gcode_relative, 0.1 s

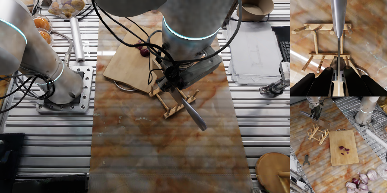R 446 -75 178, 2 0 -100, -83 -55 -1, 3. Camera 360 -315 723, -1 36 -93, 100 1 -1

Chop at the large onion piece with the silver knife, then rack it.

G91 G1 X-0.3 Y-0.9 Z-8.9 A0.3 B-1.0 C0.1 S0.0
